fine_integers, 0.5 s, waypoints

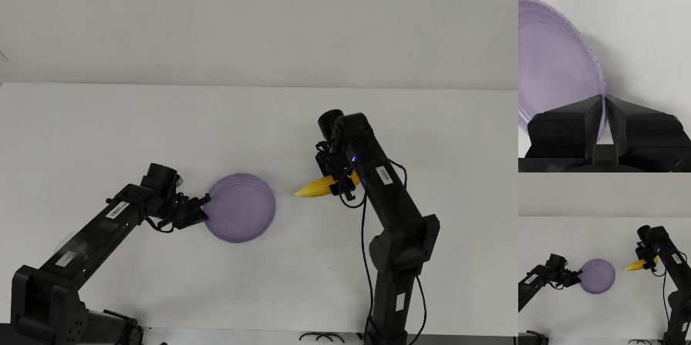R 381 -197 101, -2 0 -100, 95 32 -2, 45. L 289 133 70, 13 -54 -83, -23 80 -55, 3. Camera -10 -22 901, 47 2 -88, 2 -100 -1
38101,-19693,10126,-18227,-25353,254,4519,28869,13326,6979,-3989,29281,-8817,316

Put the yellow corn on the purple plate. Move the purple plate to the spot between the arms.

38046,-19711,10215,-18215,-25373,235,0,20636,11106,3243,-2739,29705,-8826,0
